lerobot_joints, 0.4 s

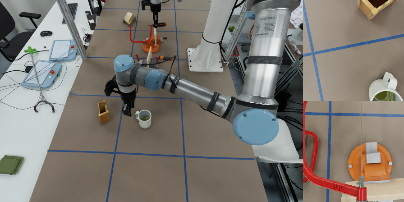R joints 34 -48 113 -116 114 62, 397 -108 243, -1 1 -100, 5 -100 -1, 24. L joints -74 -94 -107 -85 -128 -11, 507 648 233, 0 9 -100, -19 -98 -9, 53. Camera 378 1110 998, 3 -57 -82, -100 -4 0
{"right_j1.pos": 34.4, "right_j2.pos": -47.7, "right_j3.pos": 113.0, "right_j4.pos": -115.9, "right_j5.pos": 113.6, "right_j6.pos": 61.9, "right_grip.pos": 27, "left_j1.pos": -73.6, "left_j2.pos": -93.8, "left_j3.pos": -106.8, "left_j4.pos": -84.8, "left_j5.pos": -128.3, "left_j6.pos": -11.2, "left_grip.pos": 60}

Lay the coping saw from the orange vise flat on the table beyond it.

{"right_j1.pos": 50.3, "right_j2.pos": -56.7, "right_j3.pos": 90.8, "right_j4.pos": -69.0, "right_j5.pos": 135.1, "right_j6.pos": 64.8, "right_grip.pos": 0, "left_j1.pos": -56.1, "left_j2.pos": -100.4, "left_j3.pos": -121.7, "left_j4.pos": -70.6, "left_j5.pos": -115.3, "left_j6.pos": -30.1, "left_grip.pos": 60}
